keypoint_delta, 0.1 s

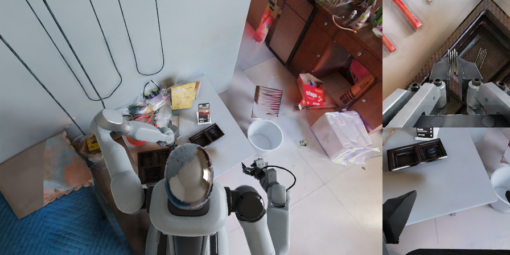R 341 1234 455, -21 59 78, 97 1 25, 98. L -99 1419 610, 12 98 17, 79 1 -61, 11. Camera 1485, 1 88 47, 100 -1 0

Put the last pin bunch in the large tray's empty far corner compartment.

L473498488495500505500500497
